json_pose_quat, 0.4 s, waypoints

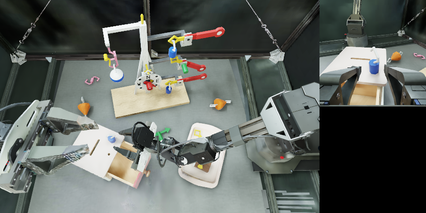R -6 91 142, 27 93 -26, 96 -29 -1, 41. L -100 78 500, 3 -96 27, 96 -5 -28, 33. Camera -196 -27 821, 42 -2 -91, -2 -100 1
{"right": {"position": [-0.006, 0.091, 0.142], "rotation": [0.367, -0.638, -0.471, -0.486], "gripper": 0.041}, "left": {"position": [-0.100, 0.078, 0.500], "rotation": [0.484, 0.352, 0.490, -0.634], "gripper": 0.033}}

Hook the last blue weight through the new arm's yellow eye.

{"right": {"position": [0.004, 0.115, 0.127], "rotation": [0.365, -0.639, -0.470, -0.488], "gripper": 0.042}, "left": {"gripper": 0.034}}
